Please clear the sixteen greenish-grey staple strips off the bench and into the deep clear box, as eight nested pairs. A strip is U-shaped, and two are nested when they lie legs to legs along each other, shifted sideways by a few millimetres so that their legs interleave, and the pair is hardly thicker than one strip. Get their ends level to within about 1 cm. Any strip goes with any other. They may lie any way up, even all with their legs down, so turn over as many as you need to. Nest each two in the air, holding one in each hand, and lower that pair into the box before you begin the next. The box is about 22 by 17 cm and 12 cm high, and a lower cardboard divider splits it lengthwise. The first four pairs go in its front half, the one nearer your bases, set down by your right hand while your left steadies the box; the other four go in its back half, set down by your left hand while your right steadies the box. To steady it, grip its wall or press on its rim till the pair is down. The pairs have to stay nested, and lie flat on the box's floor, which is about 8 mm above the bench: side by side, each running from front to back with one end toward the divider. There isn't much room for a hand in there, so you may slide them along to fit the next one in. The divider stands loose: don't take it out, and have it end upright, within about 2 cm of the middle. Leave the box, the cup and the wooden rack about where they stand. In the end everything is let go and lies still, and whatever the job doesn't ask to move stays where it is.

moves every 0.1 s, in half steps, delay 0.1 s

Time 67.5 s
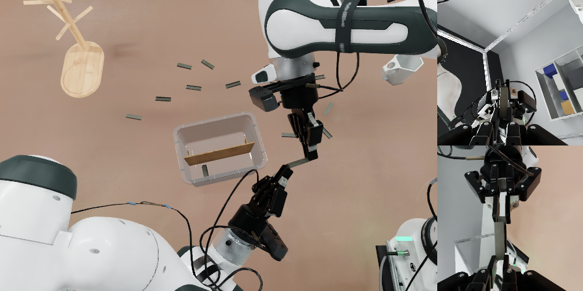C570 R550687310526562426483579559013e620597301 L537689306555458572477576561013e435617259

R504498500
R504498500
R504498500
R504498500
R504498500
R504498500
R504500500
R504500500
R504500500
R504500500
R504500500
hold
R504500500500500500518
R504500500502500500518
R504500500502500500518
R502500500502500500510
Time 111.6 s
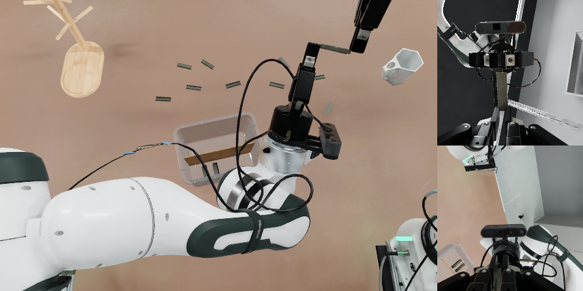C570 R558630339482570431480429433011e629592289 L541631345519432571516573566013e433615260

L496496504
L496496504
L496496504
L498496504
L498496502
L498496502
R502502500500498498521 L498496502
R502502500500498498520 L498498502
R502502500498498498521 L498498502
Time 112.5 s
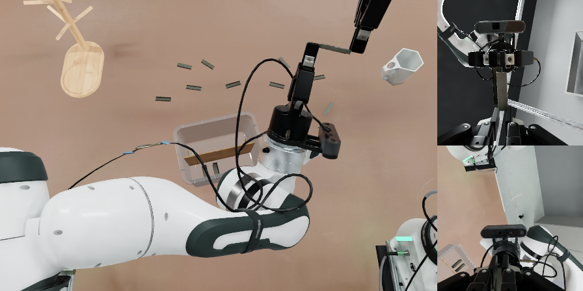C570 R558630339482570431480429433011e629592289 L540631345519432571516574566013e433615260

R500498502500500500511
R502494506 L506508494
R502492508 L508514492
R502492508 L508514492
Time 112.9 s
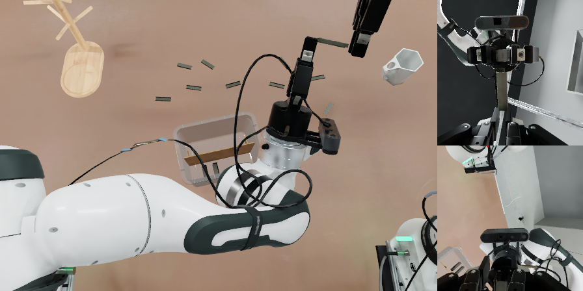C570 R558631338484570430480429433031e629592289 L539629346518432571517573566013e432614260

R500492506 L506512494
R500494506 L506510498
R498494504 L504506500
R500496502 L504502502
